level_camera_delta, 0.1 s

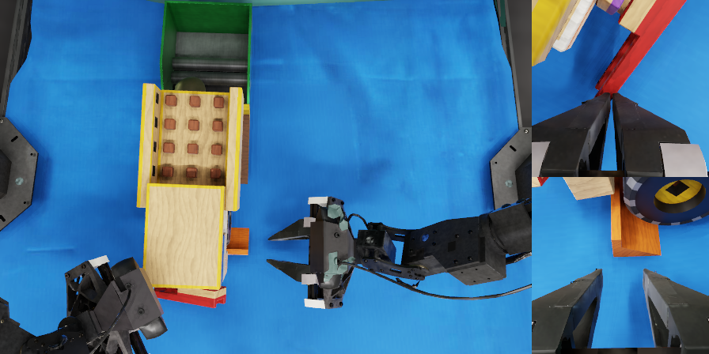R 30 632 25, -83 56 4, 5 0 100, 24. L -162 630 -44, 37 90 21, 46 2 -89, 0. Camera 681, 2 98 21, 100 -2 0

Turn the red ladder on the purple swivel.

R500500500500500500501 L492475498501500501500
